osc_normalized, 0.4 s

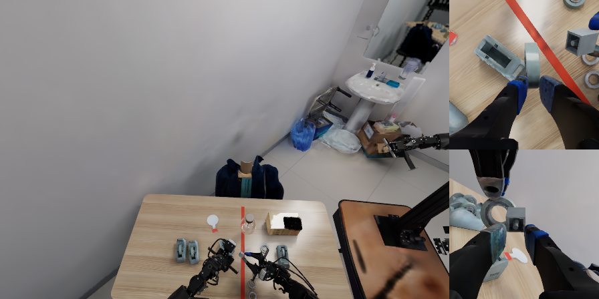R 274 -4 166, 35 91 24, 68 -42 60, 17. L 271 70 172, 49 -34 -80, -58 -82 -1, 12. Camera -69 66 1278, 68 4 -73, 6 -100 -1

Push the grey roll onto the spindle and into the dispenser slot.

[0.008, 0.020, 0.006, 0.000, 0.000, 0.000, 0.94, 0.035, -0.055, 0.042, 0.003, 0.013, 0.017, 1.00]
